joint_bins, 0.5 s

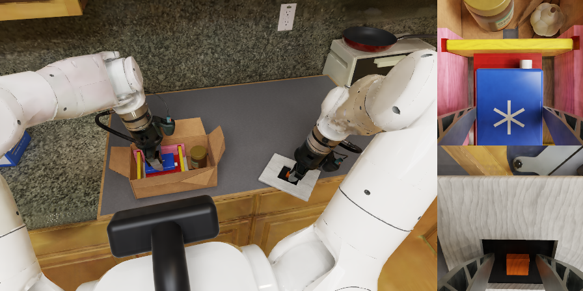R joints 70 -61 -113 -101 -85 -7 -46, 391 -363 74, 18 19 -97, -74 67 -1, 41. L joints -46 -80 55 -78 -81 26 -61, 466 31 133, 1 -18 -98, -100 0 0, 60. Camera -118 -31 735, 71 -14 -69, -19 -98 0

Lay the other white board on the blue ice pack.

128 128 129 130 128 128 127 0 128 128 128 128 128 128 128 226
